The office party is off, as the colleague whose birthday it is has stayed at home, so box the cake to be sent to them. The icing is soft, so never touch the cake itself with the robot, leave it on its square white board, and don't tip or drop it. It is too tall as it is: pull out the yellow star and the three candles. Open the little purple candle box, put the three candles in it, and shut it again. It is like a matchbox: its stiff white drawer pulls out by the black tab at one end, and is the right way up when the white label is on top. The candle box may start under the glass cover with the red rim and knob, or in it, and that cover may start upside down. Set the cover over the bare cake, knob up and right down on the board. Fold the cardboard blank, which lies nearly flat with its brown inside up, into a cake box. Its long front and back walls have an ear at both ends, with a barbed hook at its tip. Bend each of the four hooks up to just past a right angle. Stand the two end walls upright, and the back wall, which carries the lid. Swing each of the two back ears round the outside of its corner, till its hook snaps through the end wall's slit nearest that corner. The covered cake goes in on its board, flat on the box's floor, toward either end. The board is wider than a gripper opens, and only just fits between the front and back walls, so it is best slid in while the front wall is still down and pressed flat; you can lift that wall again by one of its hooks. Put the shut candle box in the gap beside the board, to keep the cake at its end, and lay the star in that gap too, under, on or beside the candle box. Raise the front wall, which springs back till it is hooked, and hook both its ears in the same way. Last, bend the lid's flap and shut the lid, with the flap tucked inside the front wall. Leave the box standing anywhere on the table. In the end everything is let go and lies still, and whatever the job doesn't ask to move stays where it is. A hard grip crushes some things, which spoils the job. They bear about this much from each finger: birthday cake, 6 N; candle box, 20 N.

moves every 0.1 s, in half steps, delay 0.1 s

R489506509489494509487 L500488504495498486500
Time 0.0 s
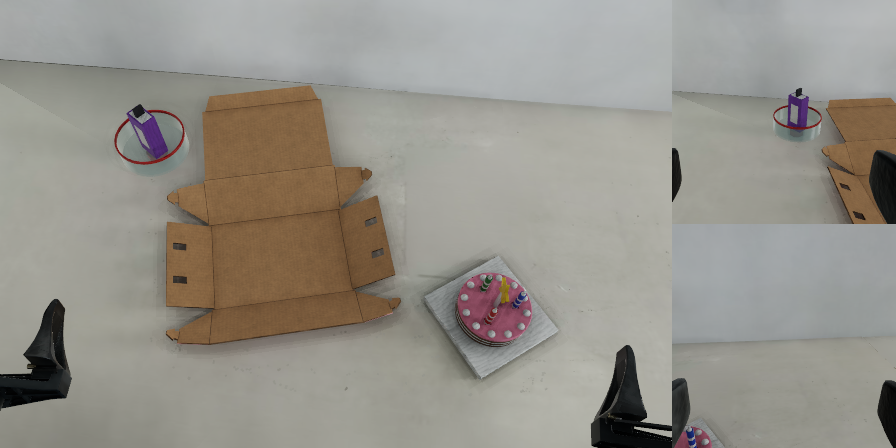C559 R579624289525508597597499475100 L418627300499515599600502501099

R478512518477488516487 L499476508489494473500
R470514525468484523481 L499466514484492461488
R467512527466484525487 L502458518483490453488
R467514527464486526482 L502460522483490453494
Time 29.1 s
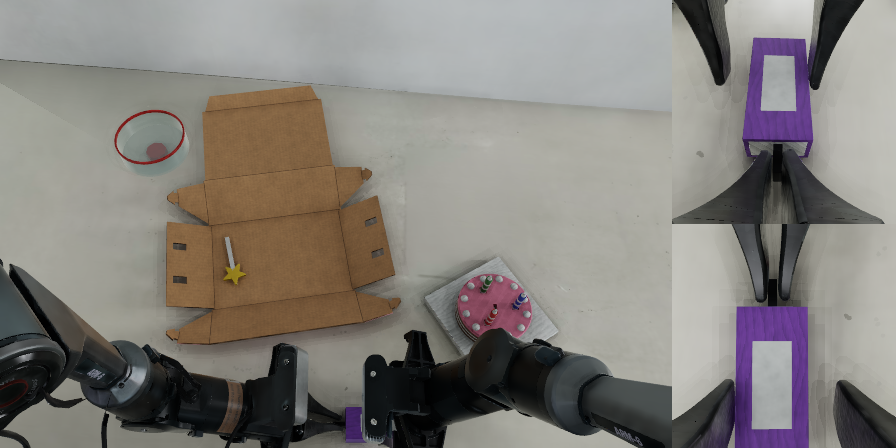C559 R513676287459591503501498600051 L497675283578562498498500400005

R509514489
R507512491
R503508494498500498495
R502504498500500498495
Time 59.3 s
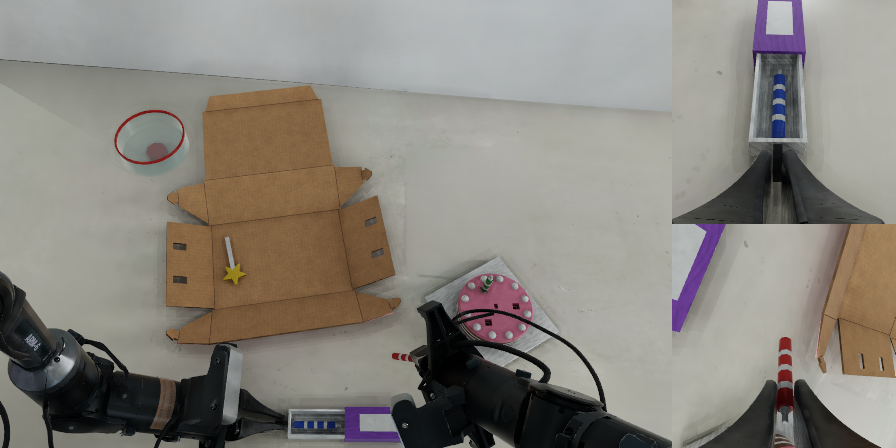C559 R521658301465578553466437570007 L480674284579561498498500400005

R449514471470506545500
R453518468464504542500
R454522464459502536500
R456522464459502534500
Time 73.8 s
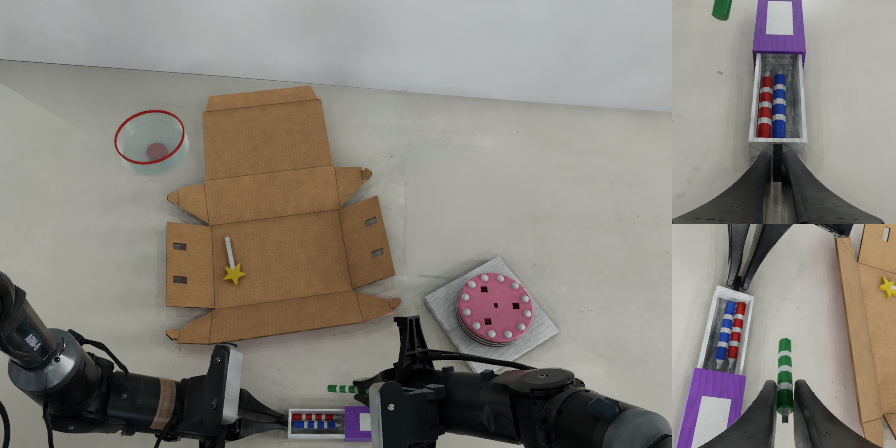C559 R503661291434570527494459591008 L480674284579561498498500400005

R471518473456504520500
R471518475456504518500
R478520480455506516500
R482522484455506514500
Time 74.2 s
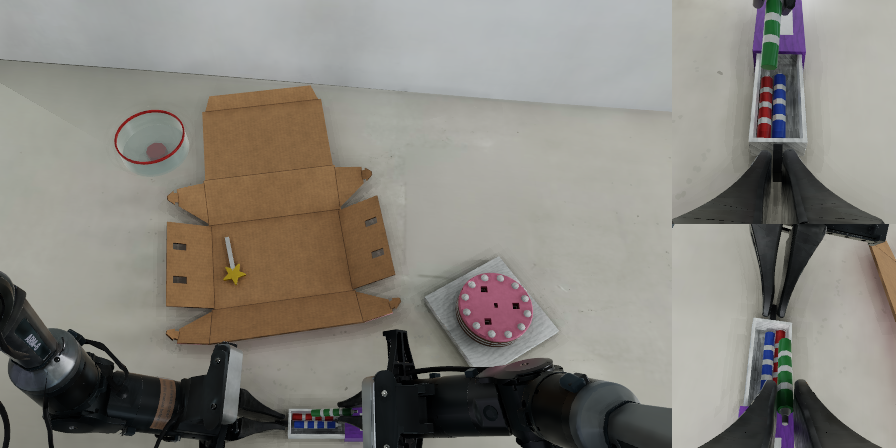C559 R499665286428568511499483598008 L480674284579561498498500400005

R485522491469506509500
R488520497484502506500
R492512501494502505500
R490508503
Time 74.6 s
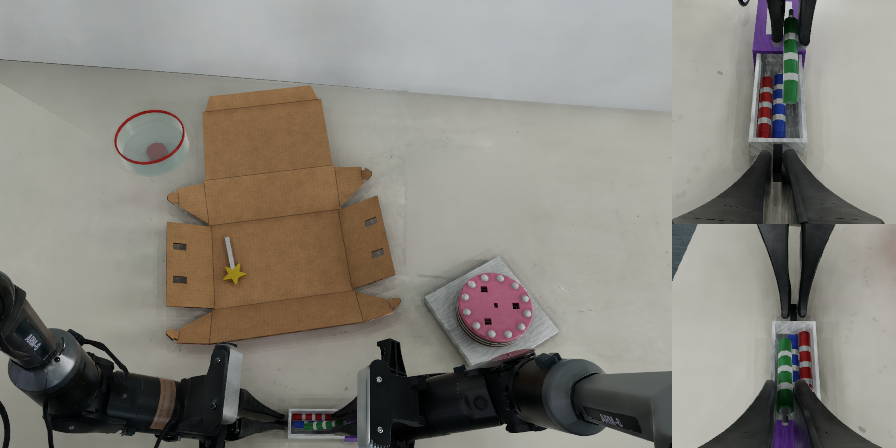C559 R497670283426567501501499600008 L480674284579561498498500400005

R488508505
R488510503
R486506503
R482502504
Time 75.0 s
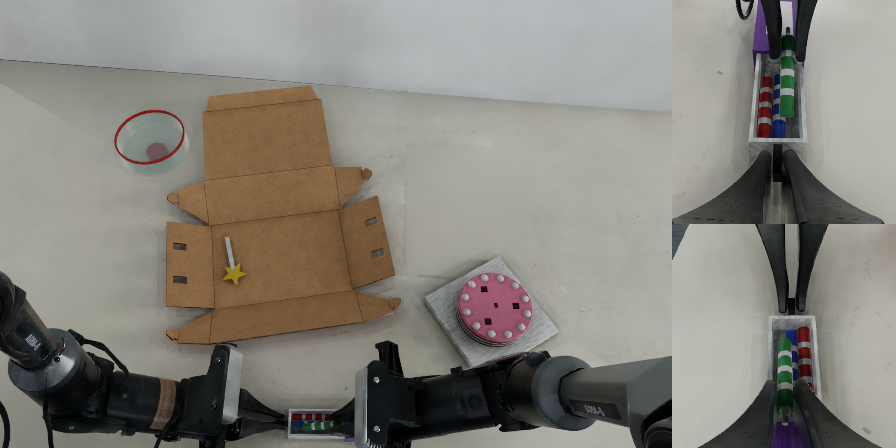C559 R496673284426567501502500600008 L480674284579561498498500400005

R478502504
R484500504
R490498505
R494498505
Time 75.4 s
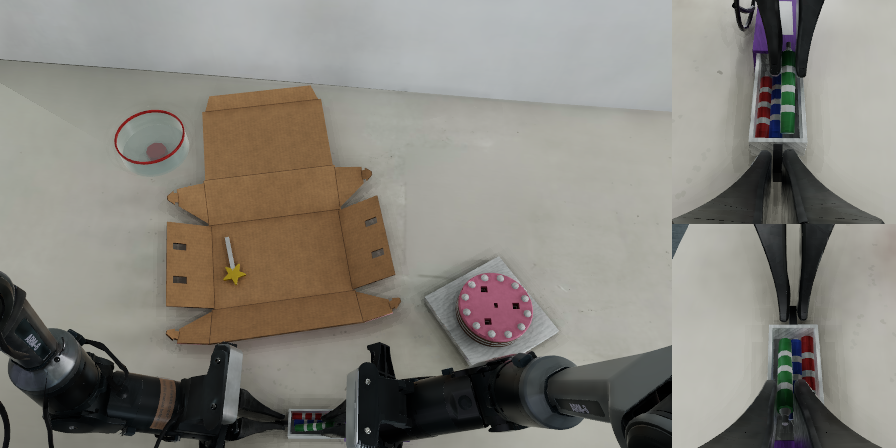C559 R494673284425566501502500600008 L480674284579561498498500400005

R496496504
R496498504
R496498504
R496498504
R498498504
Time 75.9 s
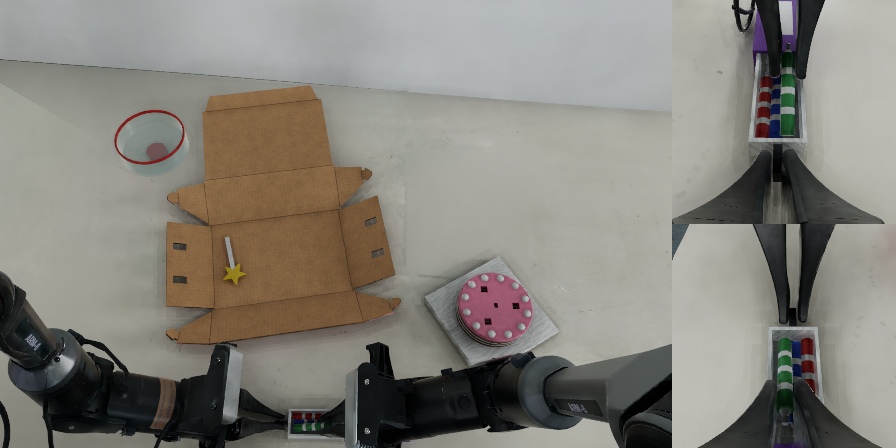C559 R494673284425566501502500600008 L480674284579561498498500400005

R498498504
hold
hold
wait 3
R500500500500500500514
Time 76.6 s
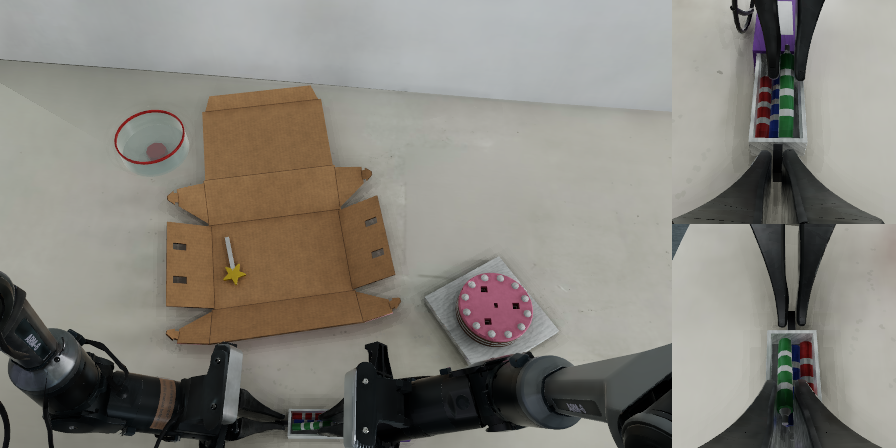C559 R493673284425566502502500600008 L480674284579561498498500400005

R502500500500500500510
R502500500500500500505
hold
hold
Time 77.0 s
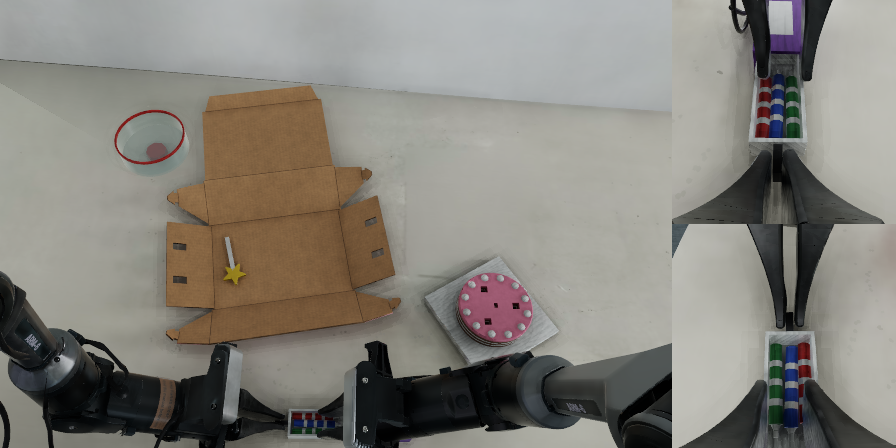C559 R493673284425566502502500600017 L480674284579561498498500400005

hold
R502478498
R502456498
R502452500516500496511
R504460504531502491511
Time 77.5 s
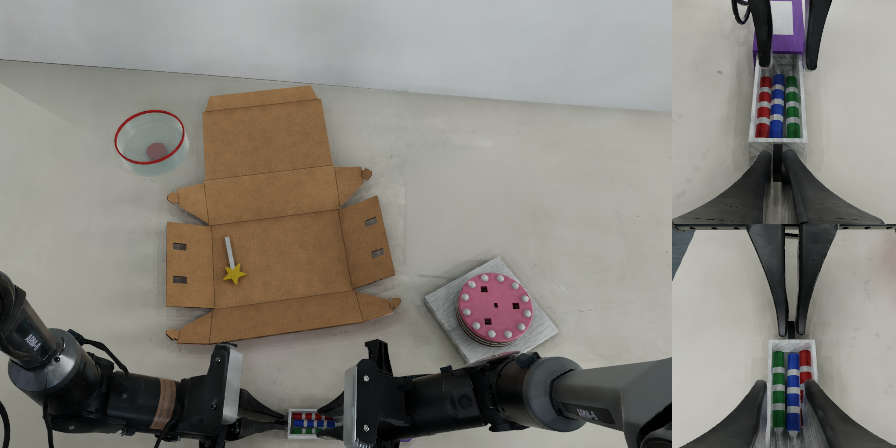C559 R493669284424565502502499600019 L480674284579561498498500400005

R509470505543502488506
R512476499545504486500
R518478500544504482512
R524478502544504480512
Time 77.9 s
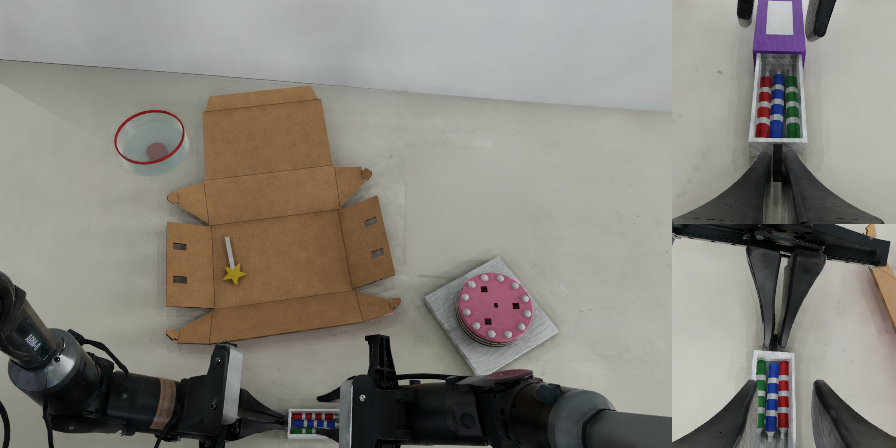C559 R494663285428567517502477597030 L480674284579561498498500400005

R534480503540504474518
R542482502537506468513
R554490501524508461507
R562498498512508457500
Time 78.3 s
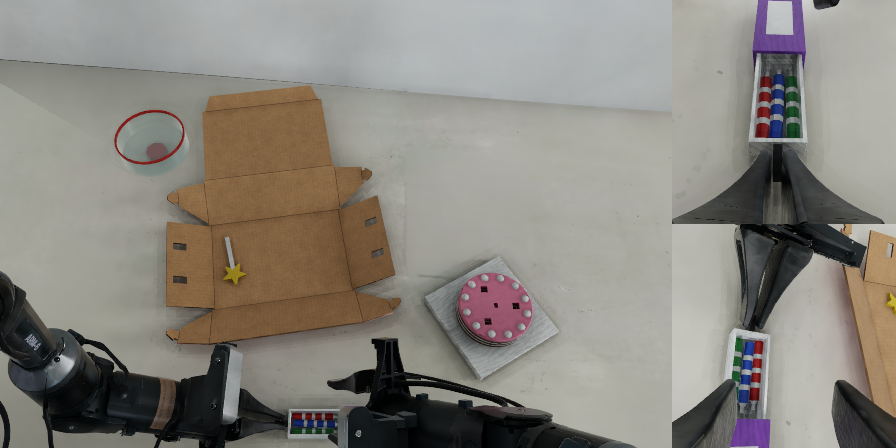C559 R498659287437570534499455589050 L480674284579561498498500400005

R558508500502514460512
R540504502495510470512
R522498500491502487506
R524500496481502486500
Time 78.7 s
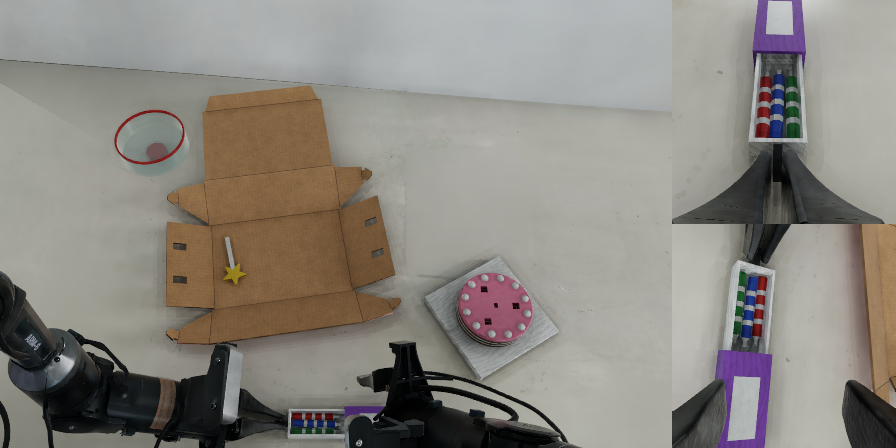C559 R507661287455580539494454588061 L480674284579561498498500400005

R516500494483500492500
R520506494473504491500
R522510494469506491500
R518510494471506493500
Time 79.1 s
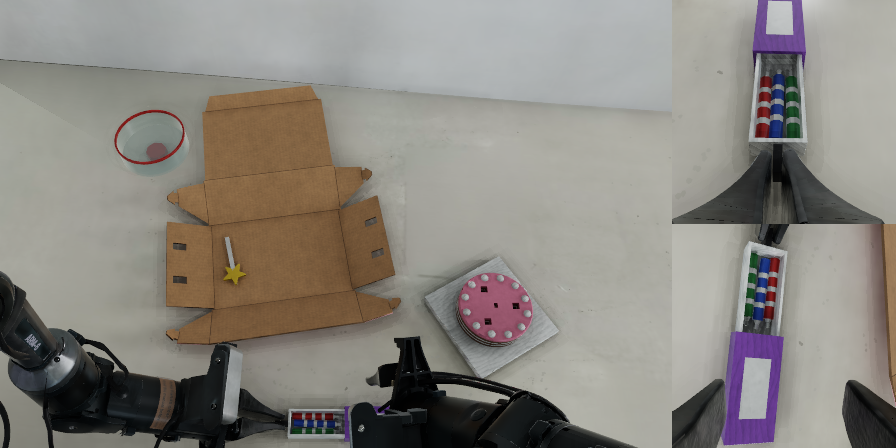C559 R510661286460586531493464593061 L480674284579561498498500400005

R513516491469504495500
R511518491470506497500
R511518491468504499500
R507512491478504500500
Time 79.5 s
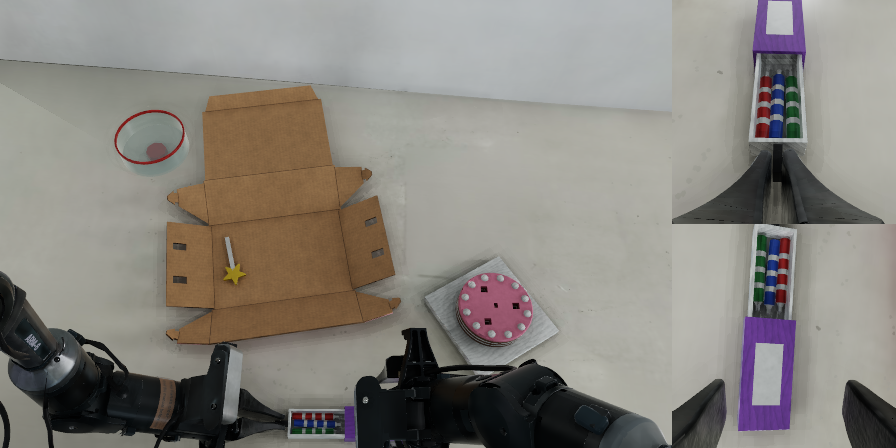C559 R512664286463591519497479598061 L480674284579561498498500400005

R503510490476502502500
R501512490472504505500
R501514492469504507500
R499510488476502504500
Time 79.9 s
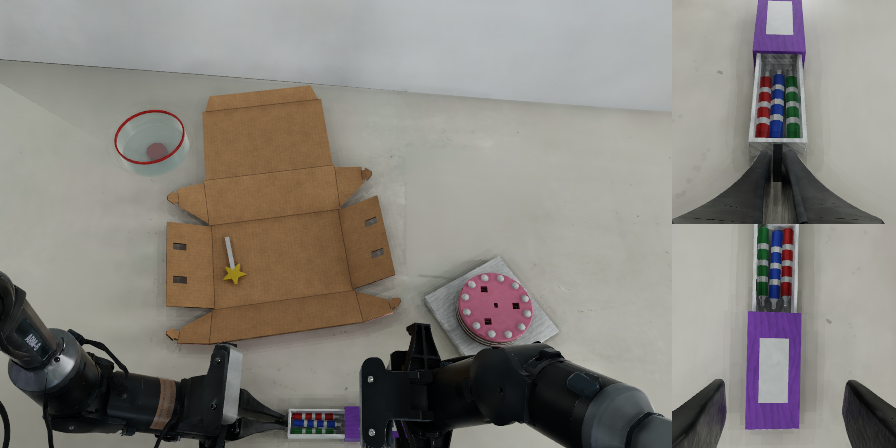C559 R513666286463592509500490600061 L480674284579561498498500400005

R497504490486500503500
R497500490492500501500
R499500492
R499500492
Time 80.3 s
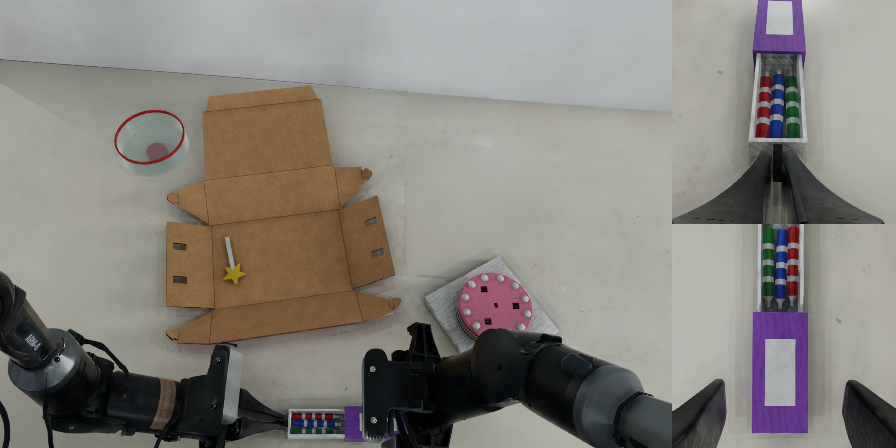C559 R513667286461592504501497600061 L480674284579561498498500400005

R499500492
R499500494
hold
hold
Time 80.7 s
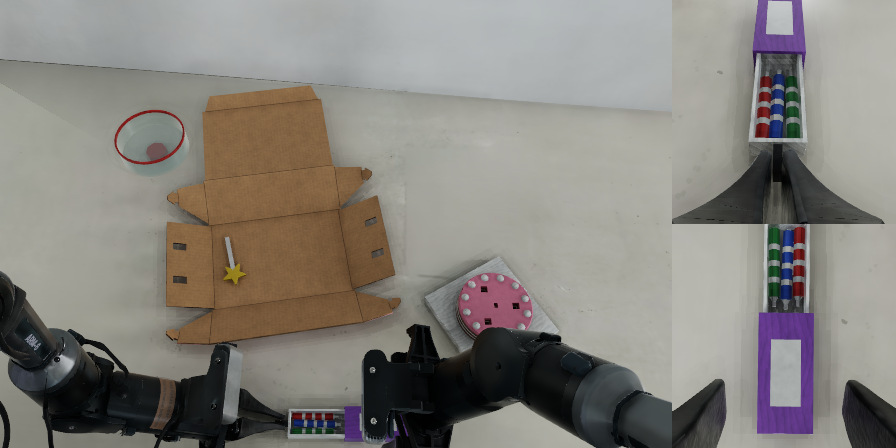C559 R513667285461592502500498600061 L480674284579561498498500400005

hold
hold
R500516500
R500530500
R502538502
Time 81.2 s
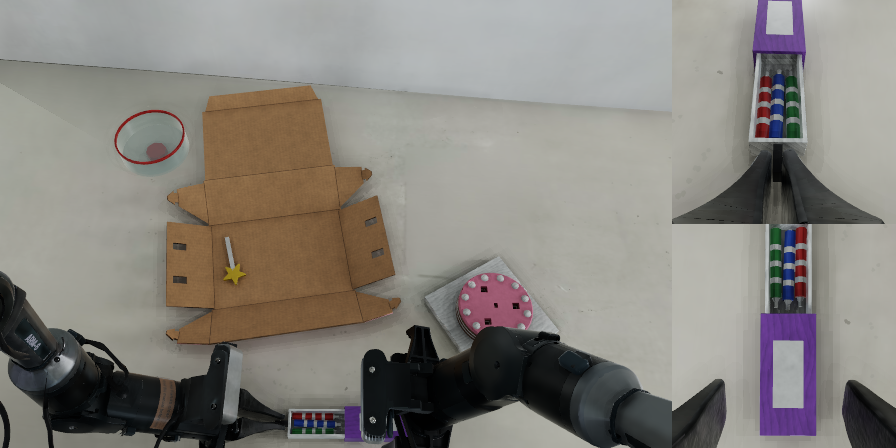C559 R512668284461592500501500600061 L480674284579561498498500400005

R504530502
R506526501504500500495
R506524499502500500495
R508526497502498498494
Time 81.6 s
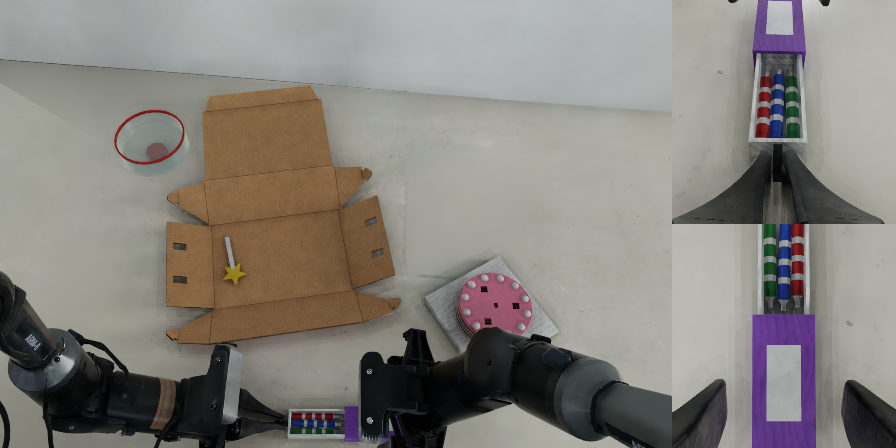C559 R512672285460592501502500600059 L480674284579561498498500400005

R508526497
R508526499
R508526497
R508522497
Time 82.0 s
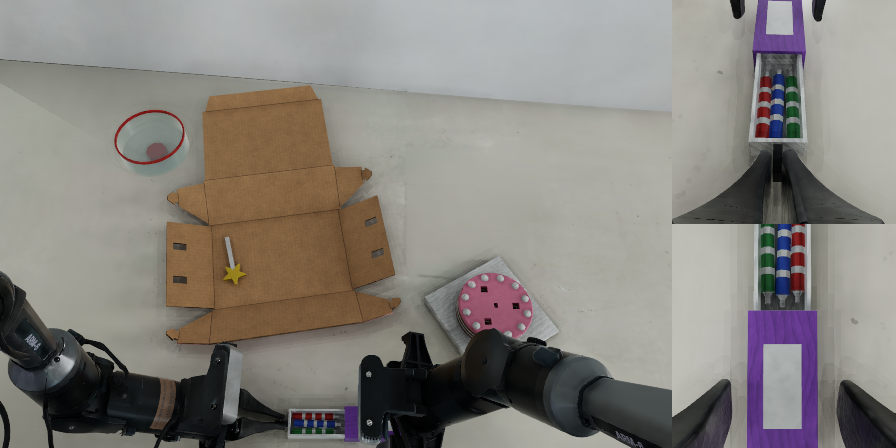C559 R512675285460592501502500600055 L480674284579561498498500400005

R510516497502500498495
R510510497502500498495
R510508495
R510508495
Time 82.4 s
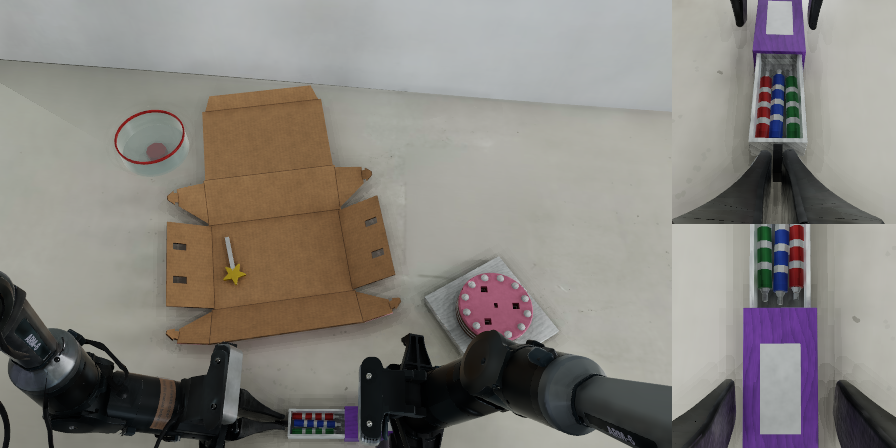C559 R512677286460592501502499600051 L480674284579561498498500400005

R508506495
R508506495
R506506495502498498495
R504504498500498498495
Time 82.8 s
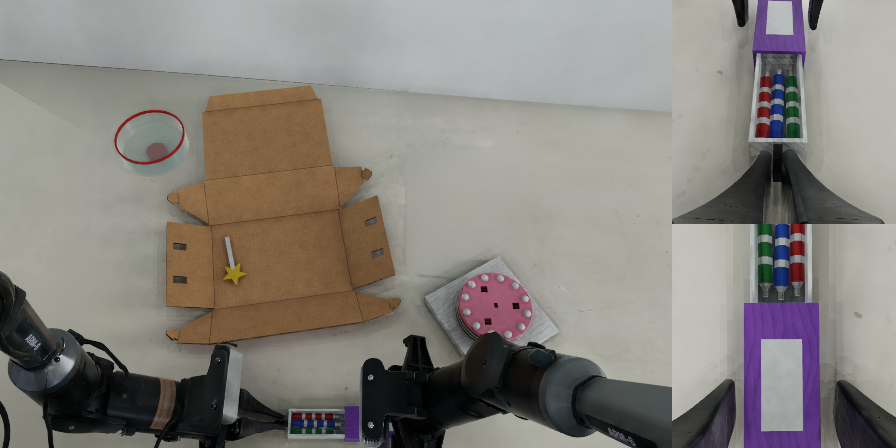C559 R513677285461592502502499600049 L480674284579561498498500400005

hold
hold
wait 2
R500498500500500500495
R500498500500500500495
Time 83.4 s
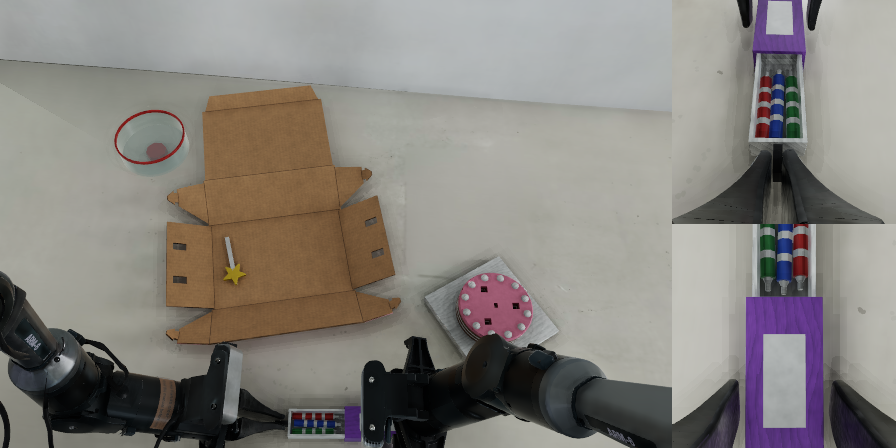C559 R513678285461592502502499600045 L480674284579561498498500400005

R498498500500500502494
R498498500500500502494
R500498500500498500494
R500498500500500500494
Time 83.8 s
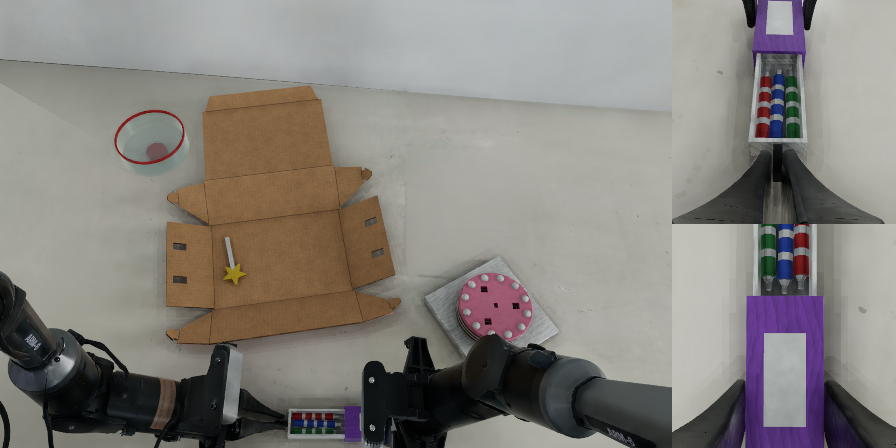C559 R513678285461592502501499600038 L480674284579561498498500400005

R500498500500500500495
hold
hold
R498498500500500502507
hold
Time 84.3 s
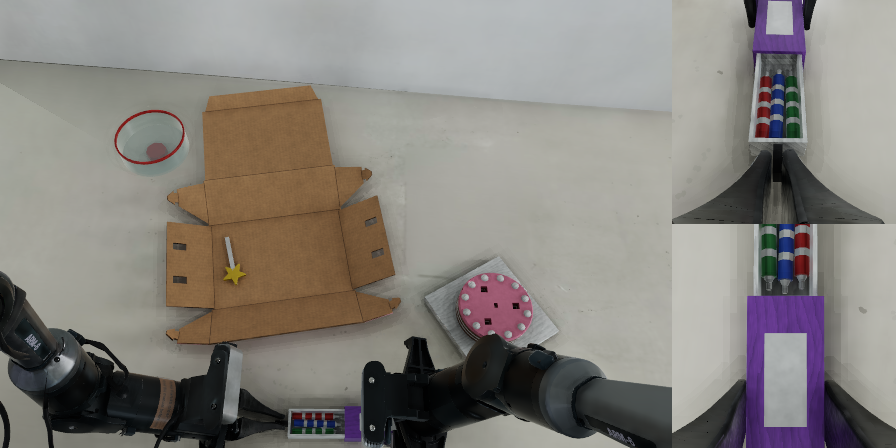C559 R513678285461592502501499600037 L480674284579561498498500400005

hold
hold
L514500501
L530500501
L542502500
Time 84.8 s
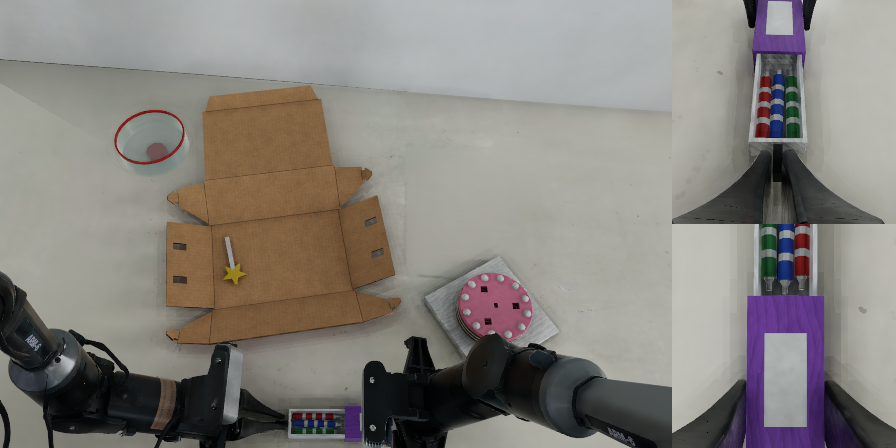C559 R513678285461592501501499600037 L480674283579561499498500400005

L548502501
L548502501
L546502502
L534502501
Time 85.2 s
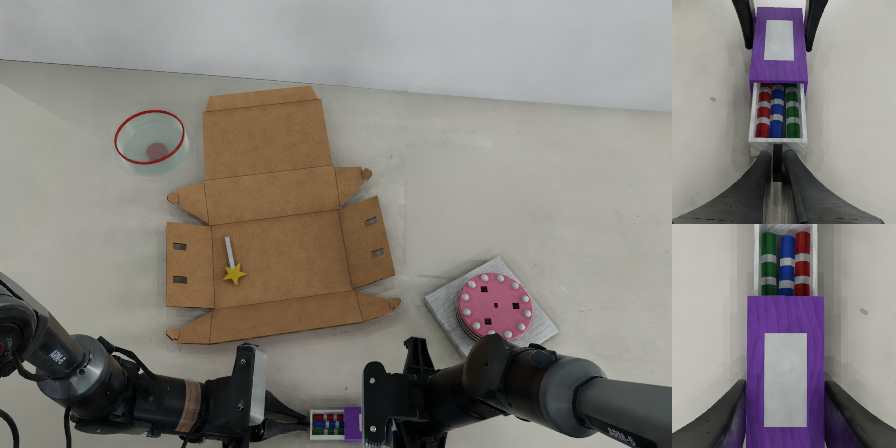C559 R513678285461592501501499600037 L487674283579562499498500400005

L530502501
L528504501
L530504501
L526502501
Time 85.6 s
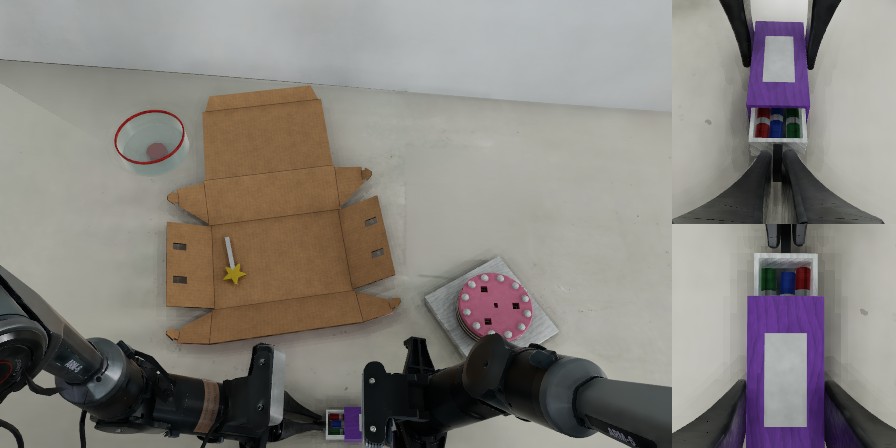C559 R513678285461592501500499600037 L492674283579562499498500400005

L522504502
L522504502
L522504502
L522504502
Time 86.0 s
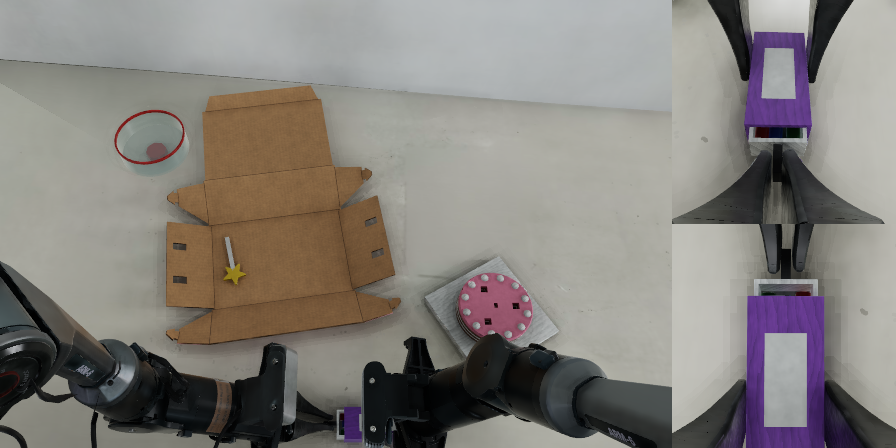C559 R513678285461592501501499600037 L495674283579562499498500400005

L516504500
L512504501
L508504501
L506504501
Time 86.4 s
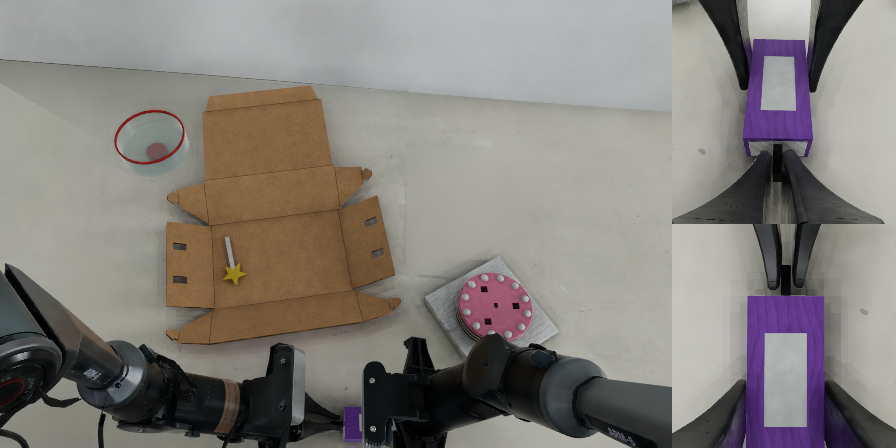C559 R513678285461592501501499600037 L496675283579562499498500400005

L504504502
L504504502
L504502502
L504502502
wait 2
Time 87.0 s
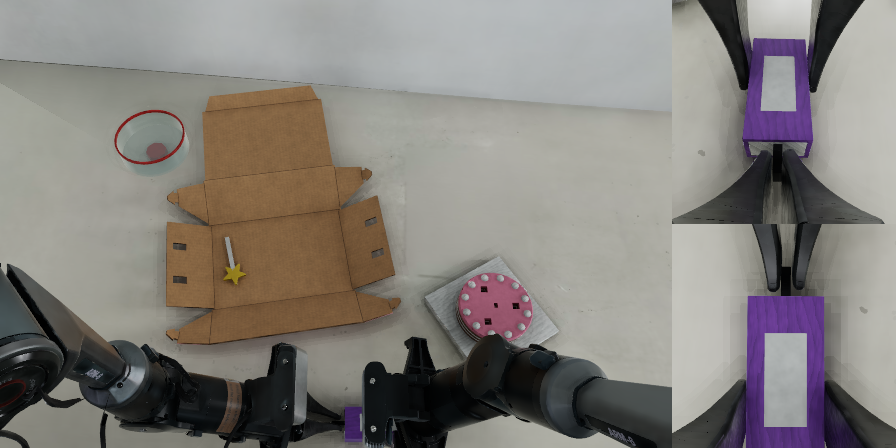C559 R513678285461592502501499600037 L497675284578562499498500400005

hold
hold
R498500498500500500521 L500500500
R498500500500500500521 L498500500
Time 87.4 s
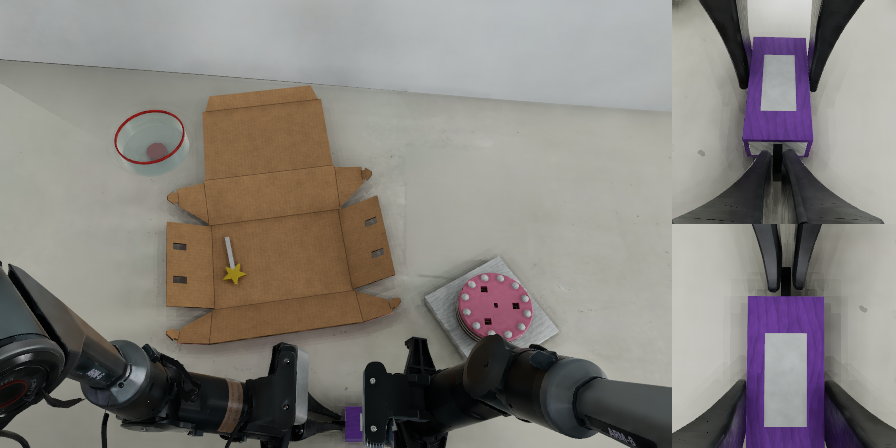C559 R513678285461592502501499600041 L497675284578562498498500400005

R500500500500500500513
L494500499
L494500499
L494498499
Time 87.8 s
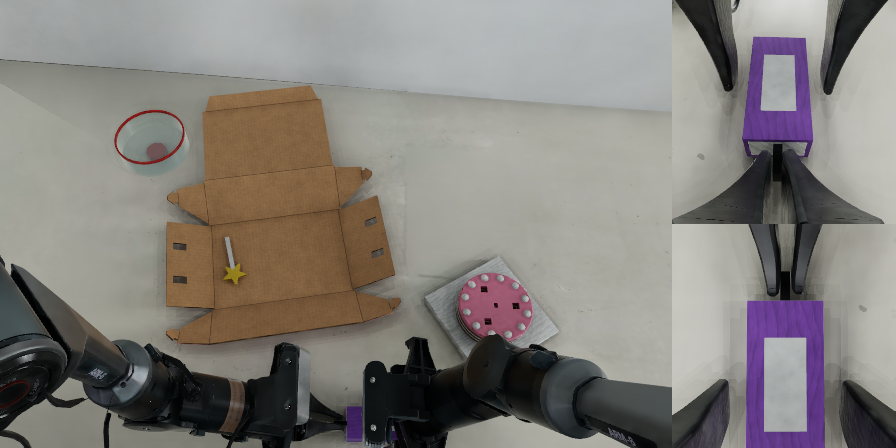C559 R513678285461592502502499600057 L497675284578562498498500400005

R500482500 L496498498
R500464500 L496500500
R500450500 L496500498
R502448498 L496500498
R516452521496510500500
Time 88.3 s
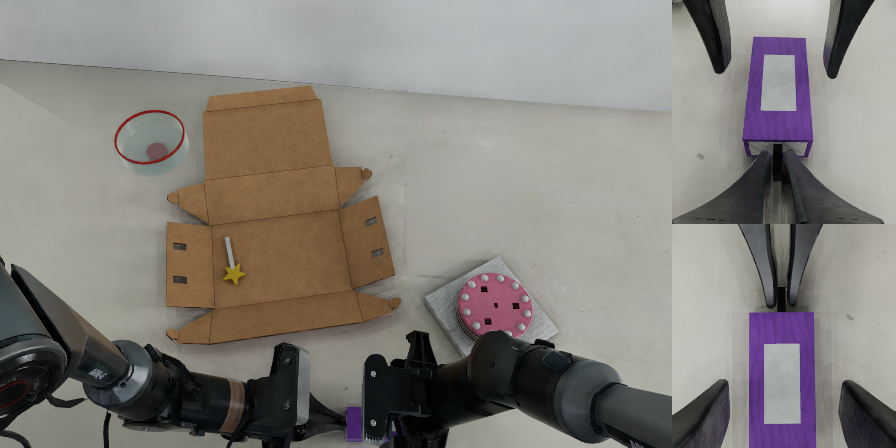C559 R513672285460592502503499600057 L497675283578562498498500400005

R528456543494522505500
R531464551495526507500
R524472564495530507495 L500484500
R519478574495532507495 L500468500
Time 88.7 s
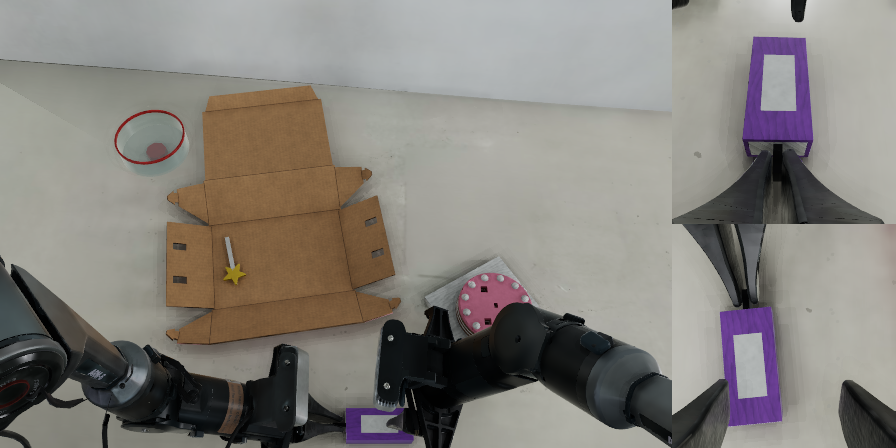C559 R516665291457590505513501599056 L497675283578562498498500400005

R513484575495530507494 L498464500
R512494577491532507494 L493462507498488502500
R508498580489534509494 L487464511498476504500
R507498576491532509500 L487466515498470504500
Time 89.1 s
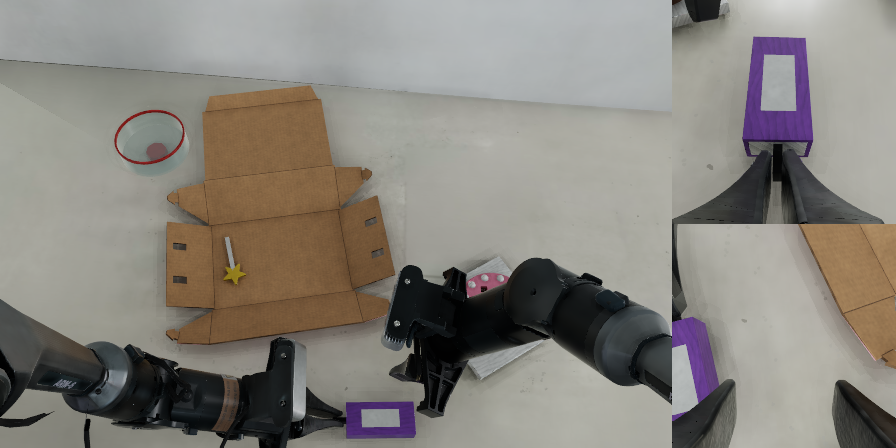C559 R517661304455589510530504595049 L497669284579561501501501400005

R506498580491534509500 L484470524498466502500
R504500584491534509500 L479474530498464502500
R502502578491532509500 L477478530498466500500
R502504580491534509495 L475480531498466500500
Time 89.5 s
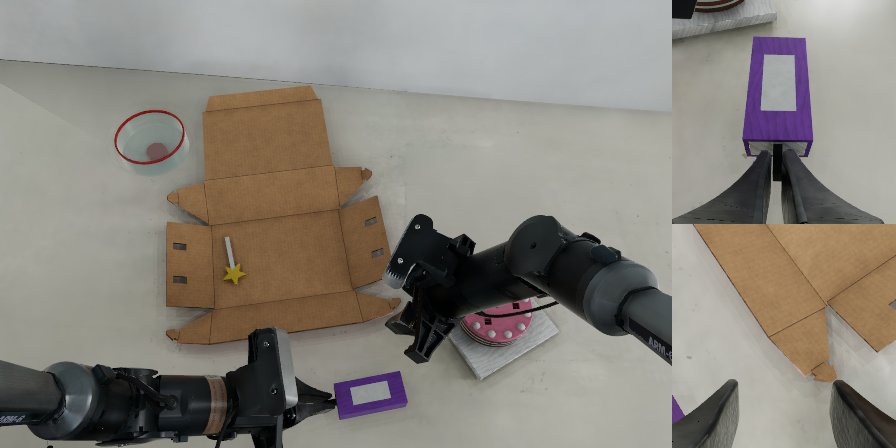C559 R518660317453587516546509588047 L494664288577562516519501402005

R502504584489536509495 L475480533500464500500
R504504580491534509494 L477482532500468502500
R502506582491534509494 L475484535500468502500
R502506584491534509494 L471486535500466502500
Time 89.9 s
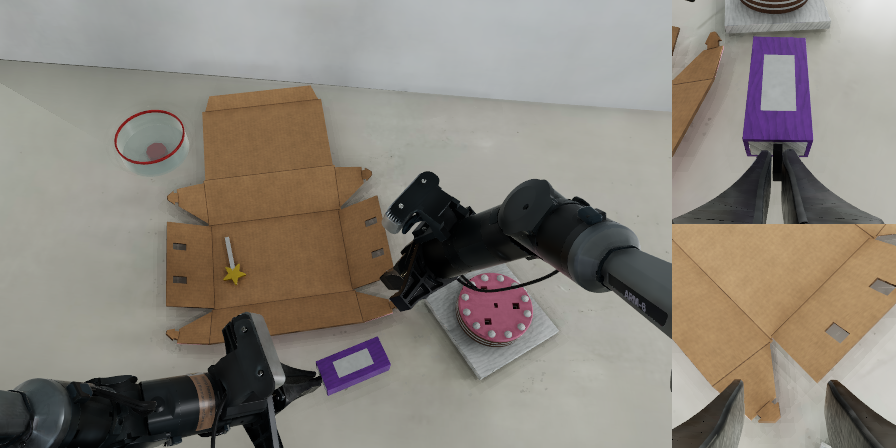C559 R517660330452585521561515578040 L490661293572562530538500408005

R502508580491534509494 L473488531500468502500
R502508582491536509495 L473490533500468502500
R502510586491536509500 L473490535500466500500
R502510582493534507500 L475490531500468500500
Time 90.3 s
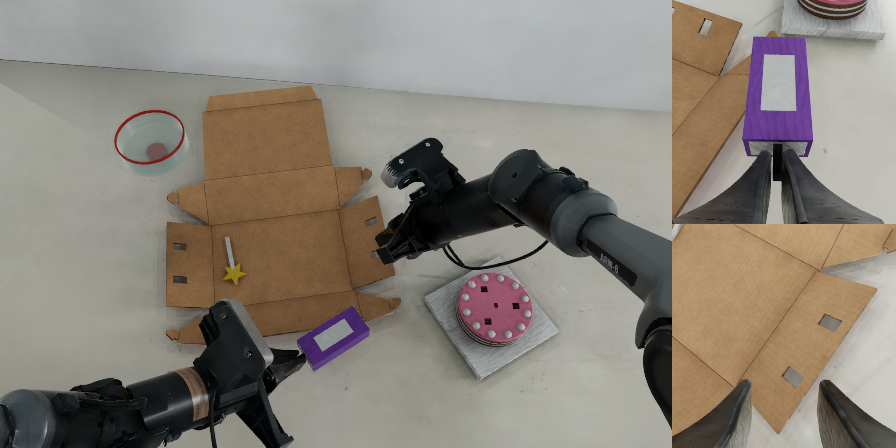C559 R516660343451583526572522565033 L485659298565562544555501417005

R504512584493534507500 L475490533500468500500
R504516586493534507500 L473490533498466500500
R506516582494532505500 L477490530498470500500
R502522584494534505500 L479488534500468498500
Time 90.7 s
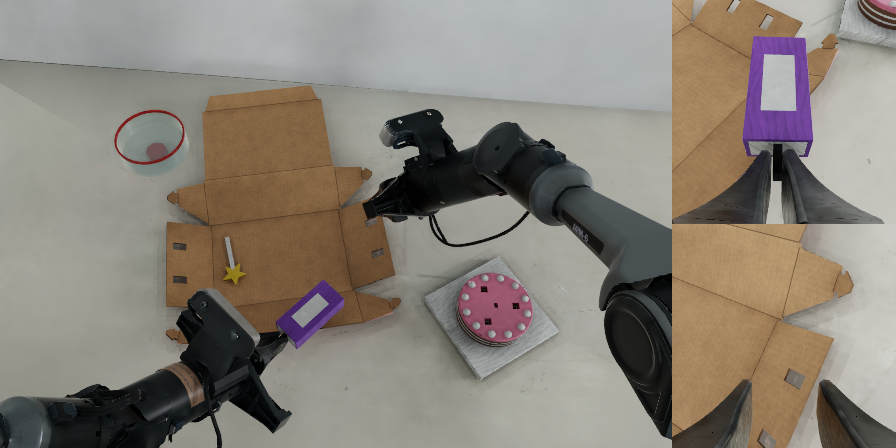C559 R514661356452582531582529550033 L480659304554563555571502429005

R501526588495536507500 L483486536502468498500
R498526583495534507500 L487484535502470496500
R499520552496522502500 L482484542502464496500
R503514526500510498500 L477486549502460496500
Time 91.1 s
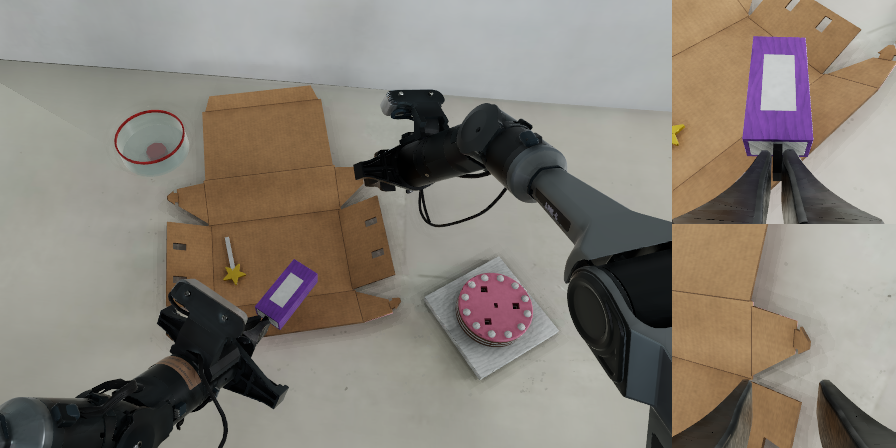C559 R513664368454581536588535533033 L475658309542564564583502444005

R503508512 L473490553504454498500
R503508508 L469492555504452498500
R503508508 L467496555504450498500
R505508508 L467500555502452498500
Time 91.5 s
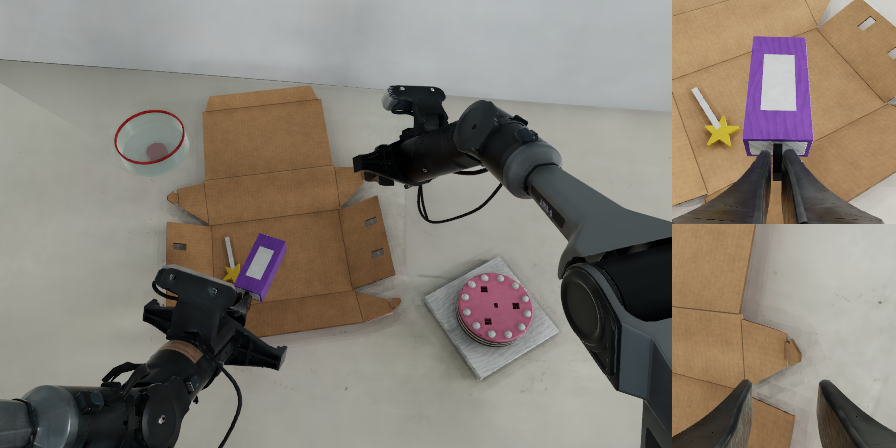C559 R513664369456582537589535530033 L469658317524563574594502467005

R505506506 L482498540502468498500
R502504504 L483500536502470498500
L485504534502472498500
L487504533502472498500
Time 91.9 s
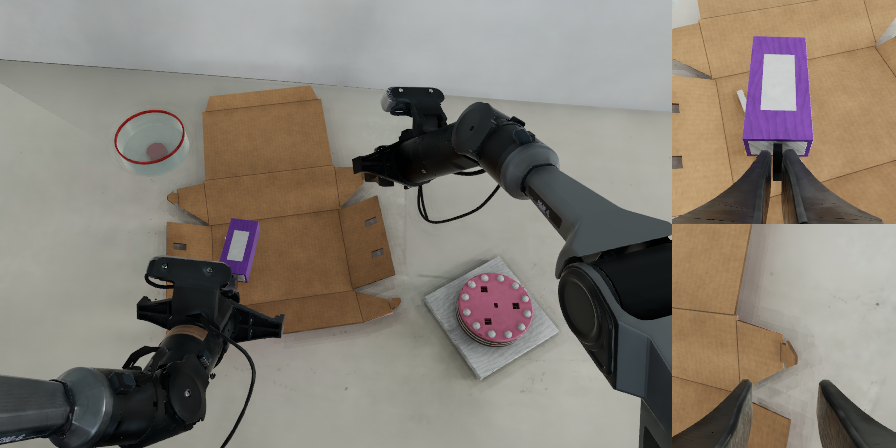C559 R513665370456582537589533530033 L464659322508563577599503487005

L493502527502480498500
L498504520504482498500
L500506518504484498500
L502508516504484498500
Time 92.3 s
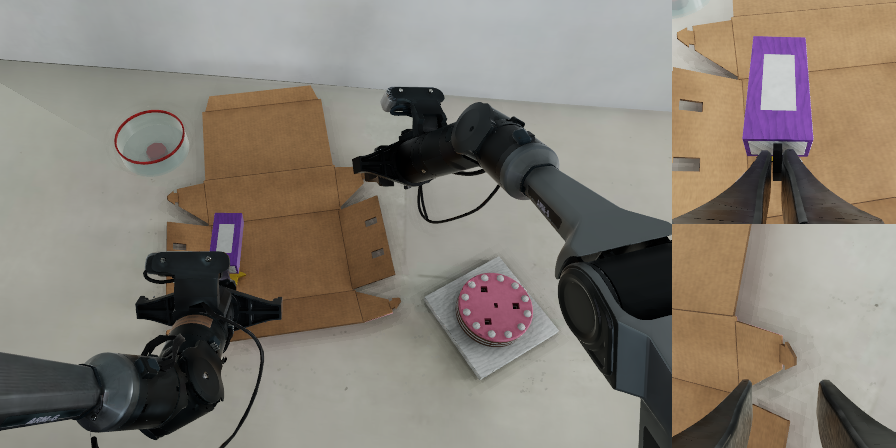C559 R514665370457582538589533530033 L462661326498563578600504499005

L504508516502484496500
L504508516501484494500
L504508516501486494500
L505506512504488496500
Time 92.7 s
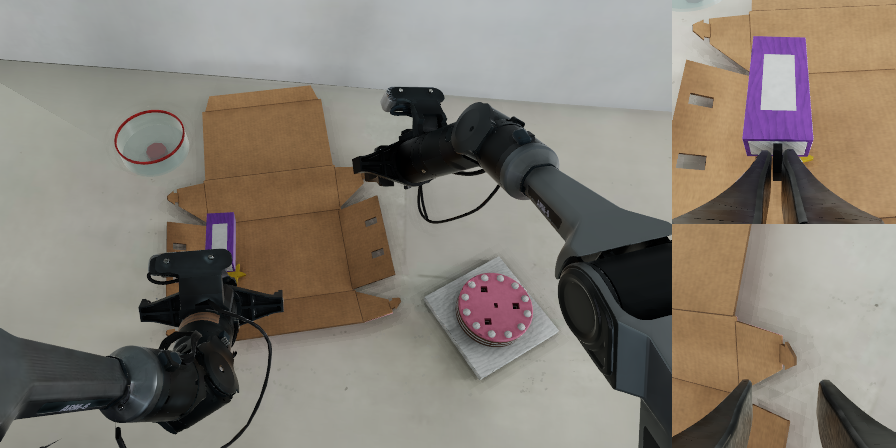C559 R514665370457582538589533530033 L460664327491563577600505507005

L507500511504492496500
L509496509504496496500
L511494507
L513494507
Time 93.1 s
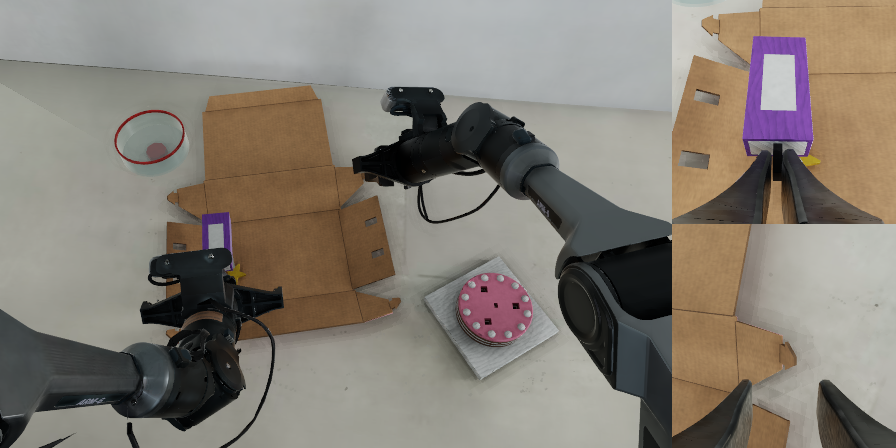C559 R514665370457582538589533530033 L460665328488562577599505511005

L513494507
L511496505
L506496503
hold
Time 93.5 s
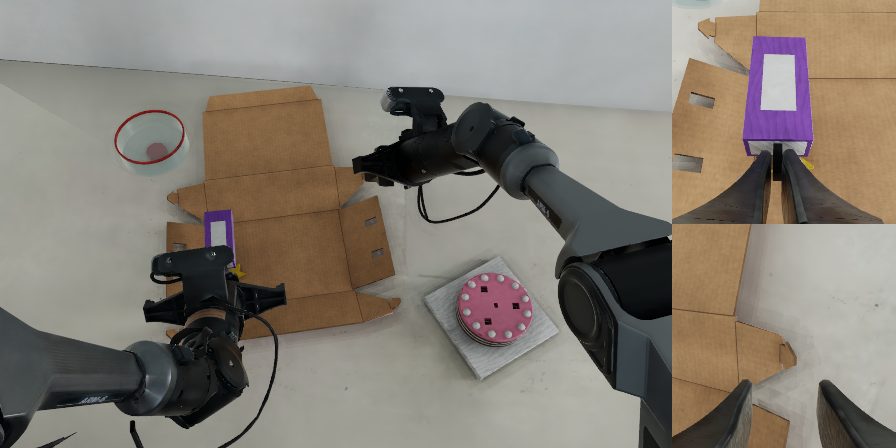C559 R514665370457582538589533530033 L461664329489562578599503512005

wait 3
R489518513 L504516502
R480532524 L508528501
R477538530 L510532501500498500500
R478534522 L510532501
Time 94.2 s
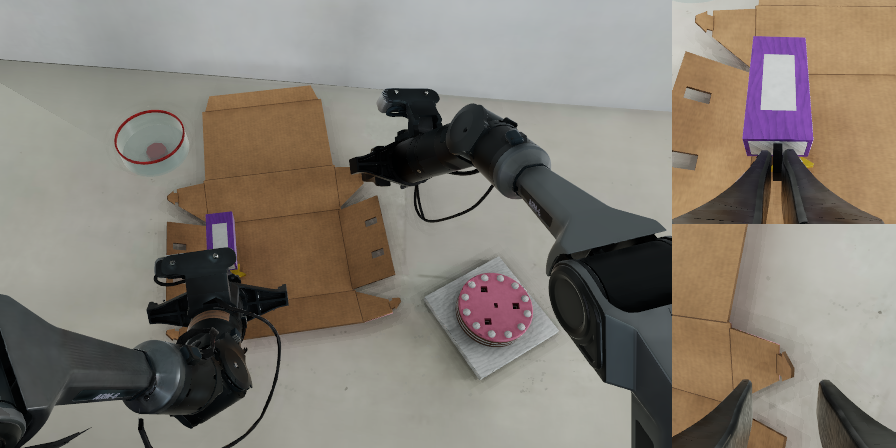C559 R512669372457582538589533531033 L461667329488562577599503513005

R484524518 L510530499
R491512511 L510522499
R495502507 L508518497
R499498506 L508516499
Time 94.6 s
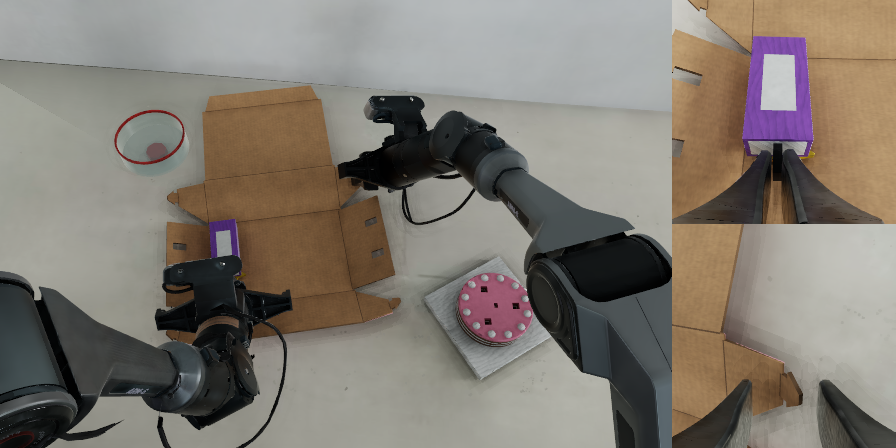C559 R509673374457582537589533531033 L462672329487562577599503515005

R499496506 L506514499
R498496504 L506508497
R498496502 L506502497
R498496502 L504502498
